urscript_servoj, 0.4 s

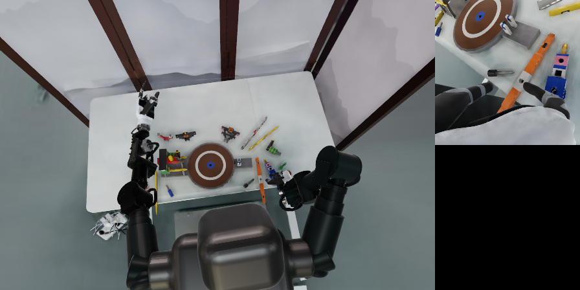R joints 107 -26 -60 125 74 -42 31, 312 -213 95, 32 69 -66, 56 -69 -45, 35, tips -31 127 185, -36 177 193, -34 130 137, -57 133 135, -75 133 133. L joints -62 6 -39 -13 -14 -13 -12, 678 258 292, 57 -42 71, 79 52 -32, 92, tips 55 103 187, 57 208 184, 48 129 136, 70 130 131, 89 132 128. Camera 40 19 1244, 36 -2 -93, -8 -100 -2
servoj([1.8625, -0.4485, -1.0548, 2.1899, 1.2858, -0.7328, 0.5344]) # right
rq_move(157) # right
set_thumb([-0.031, 0.127, 0.185]) # right
set_index([-0.036, 0.177, 0.193]) # right
set_middle([-0.034, 0.130, 0.137]) # right
set_ring([-0.057, 0.133, 0.135]) # right
set_little([-0.075, 0.133, 0.133]) # right
servoj([-1.0844, 0.1107, -0.6868, -0.2264, -0.2445, -0.2312, -0.2144]) # left
rq_move(0) # left
set_thumb([0.055, 0.103, 0.187]) # left
set_index([0.057, 0.208, 0.184]) # left
set_middle([0.048, 0.129, 0.136]) # left
set_ring([0.070, 0.130, 0.131]) # left
set_little([0.089, 0.132, 0.128]) # left

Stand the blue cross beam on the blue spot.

servoj([1.9014, -0.3880, -1.1059, 2.2035, 1.3561, -0.7526, 0.5523]) # right
rq_move(164) # right
set_thumb([-0.031, 0.126, 0.185]) # right
